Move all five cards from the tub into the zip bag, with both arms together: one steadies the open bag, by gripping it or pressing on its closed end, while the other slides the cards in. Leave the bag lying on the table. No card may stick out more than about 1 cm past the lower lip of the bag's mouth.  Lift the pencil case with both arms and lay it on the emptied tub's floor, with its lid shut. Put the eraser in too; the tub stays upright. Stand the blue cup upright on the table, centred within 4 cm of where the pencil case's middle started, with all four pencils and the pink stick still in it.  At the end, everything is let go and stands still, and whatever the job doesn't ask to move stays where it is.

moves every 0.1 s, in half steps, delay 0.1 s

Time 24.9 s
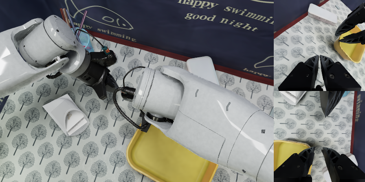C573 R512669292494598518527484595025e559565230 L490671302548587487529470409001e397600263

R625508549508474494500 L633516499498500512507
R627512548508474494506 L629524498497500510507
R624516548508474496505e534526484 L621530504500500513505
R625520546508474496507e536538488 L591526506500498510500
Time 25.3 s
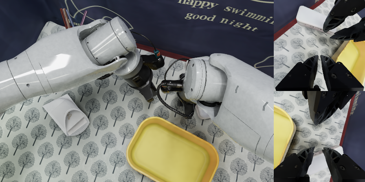C573 R537671303493597523505478597032e564566227 L516676301541590484531470410007e421601270

R621526543507476498505 L566520505501500508500
R616528542507476498508 L528510510e550480500
R618530543507476498506 L511500506e522474502
R593524532504482498506 L494498513
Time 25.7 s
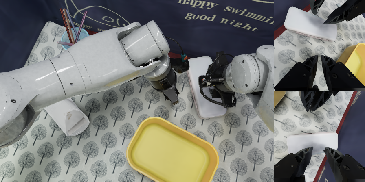C573 R559676312489596526485472595041e568573226 L525679300538591483532470410007e436599270

R567520522503488497500 L499498507
R529510511501494498500e503528503 L503498503
R512506502e505516497 L503496503e503484503
R496500502 L503496503e503484503
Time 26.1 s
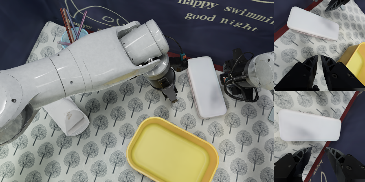C573 R568678315489596527480472594044e568579228 L525678301539591483532470410007e436597270

L497500503
hold
hold
hold
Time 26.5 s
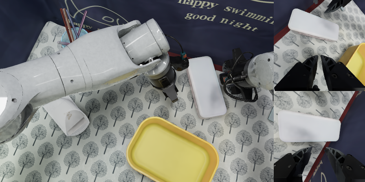C573 R568678315489596527480471594044e568579227 L525678301538591484532471410008e436596271

hold
hold
hold
hold
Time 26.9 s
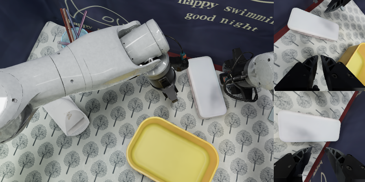C573 R568678315489596527480471594044e568580228 L525678301538591484532471410008e436596271

hold
R498524499
R496548499
R483554496
R474546494
R456526500498492512500
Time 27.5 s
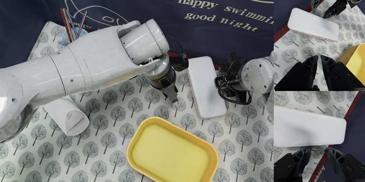C573 R566686315489596527481471594044e567584229 L525678301538591484532471410008e436596271

R438512500495484522500
R440502494494480526500
R442502483494478526500
R456502484493482521500
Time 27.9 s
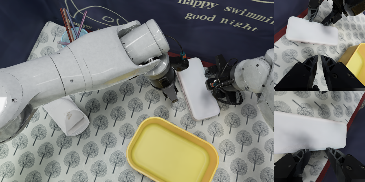C573 R554688313470593520473471592044e564589231 L525678301538591484532471410008e436596271

R461500491494484516500
R477500499498492509500e496522502
R492502501e503512497
hold
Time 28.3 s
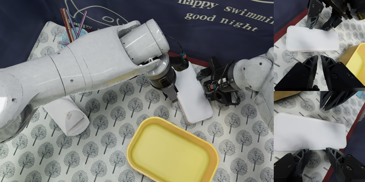C573 R549688311462591516469471590044e563593231 L525678301538591484532471410008e436596271

hold
hold
R501502498502500501487 L503518503
R503506497502500501487 L507536504498500499500
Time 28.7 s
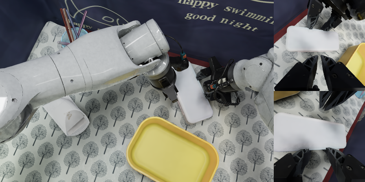C573 R549688312462591516469471590039e564593231 L525679301538591484532471410008e437596270

R505508494500498500477 L503552503
R505510494500498500483 L497554503
R504508495500500500484 L503542503e529508493
R501508496500500500492 L512528505e536502491
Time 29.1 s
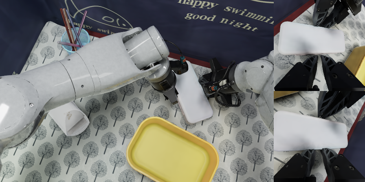C573 R550689311461591516469470590014e564594230 L527688301539590483531469410008e442599269

R500504497 L504514508
R500504497 L498504509
L496504502
L496502502
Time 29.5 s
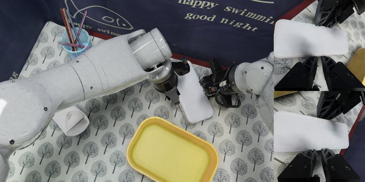C573 R550689311461591517469470590010e564594230 L528689302539591484532470410008e445600268

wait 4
R496500499 L504502501
R490500497 L510502503
R487498494 L515500504
R482498493 L517498504
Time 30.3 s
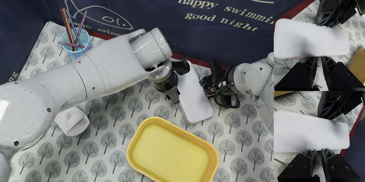C573 R550690310463591517469471591010e565592230 L528690303538591483532470410008e446600268

R478478492 L513476503
R475456492499496504500 L510452500
R475432495499494504500 L513426500501498496500
R475422495501494506500 L513416497e479440513
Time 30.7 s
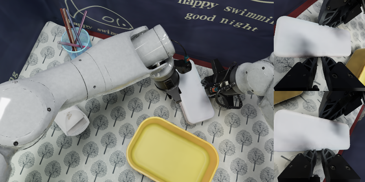C573 R551683309464592516469472591010e568587228 L528684302537592483534470411008e445596269

R472418493502492504500 L510414490501496496500e471436513
R469420487501490506500 L505418488504496498500
R455442463501478506500e530474470 L497440456503484497500
R450464441501466506500e535482464 L496460424504474495500
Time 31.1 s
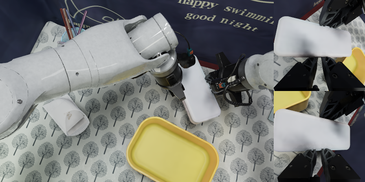C573 R550670305464592514463472589010e573579223 L527671299538592486540471413008e437587271

R436484424499460507500 L489476395501468496500e418470505
R433490421499460507500 L491480386501466496500e432466501
R430494416499458507500 L485486392503466497500
R436498414498458506500 L485488405503466497500
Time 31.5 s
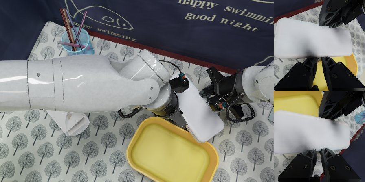C573 R542669291461592505443471577010e578577216 L523670278540591495559470425008e424584272

R438498412498460506500e524504468 L487490409503466497500
R439498411498460506500e524510468 L487490412504466498500
R439500408498460506500 L486492413504466498500
R440502406496460505500 L488492415503466497500e506536502
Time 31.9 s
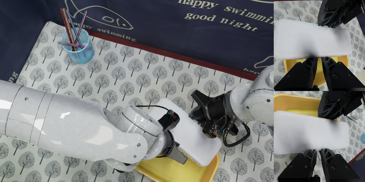C573 R534669276461592495425471560010e582576211 L519670258540592506576471442008e421585271

R448500418496466505500 L492492431503472497500e512540502
R457500433496472505500 L499492448501476496500
R472500459496484505500e508512491 L505492478503486497500
R481500476496492505500e505512494 L507492501
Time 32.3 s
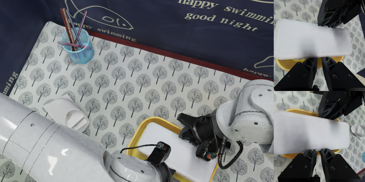C573 R528669265462592488416472546010e584576208 L517670245538592512584471455008e423589272

R486500486496496505500 L510492513
R486500486 L509492515
R485500487 L509492515
R486500489 L509492515
R486500489 L509492515
R486500489 L509492515
R486500489 L509492515
R487500487 L509492515
R487498487 L509492515
R486498489 L509492515
R485500487 L509492515
R483520489499498504500 L504512517
R480540489500498503500 L502532517501498498500
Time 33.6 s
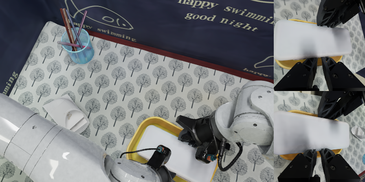C573 R528670265462592489416471546010e585578208 L517670245538592512584471454008e423591272

R482558488503500500500 L502556517496500502500
R485568487507500498500 L503564515491502505500
R487566484507500498500 L504562514491502505500
R486560483504502498500 L504556511492500504500e502542494
